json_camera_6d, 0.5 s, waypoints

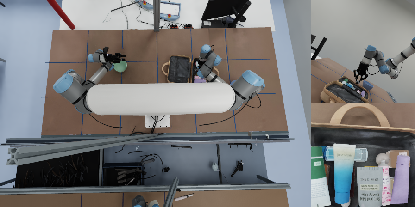R 453 -355 1573, 11 35 93, -11 94 -34, 26. L -286 -423 1421, 100 -2 0, 1 77 -64, 57. Camera 1620, 0 -18 -98
{"right": {"position": [0.453, -0.355, 1.573], "rotation": [0.989, 0.062, -0.138, -0.106, 0.936, -0.336], "gripper": 0.026}, "left": {"position": [-0.286, -0.423, 1.421], "rotation": [-0.009, -0.644, -0.765, 0.013, 0.765, -0.644], "gripper": 0.057}}

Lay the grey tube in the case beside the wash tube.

{"right": {"position": [0.477, -0.330, 1.648], "rotation": [0.986, 0.087, -0.140, -0.111, 0.978, -0.175], "gripper": 0.025}, "left": {"position": [-0.286, -0.423, 1.421], "rotation": [-0.008, -0.644, -0.765, 0.014, 0.765, -0.644], "gripper": 0.057}}
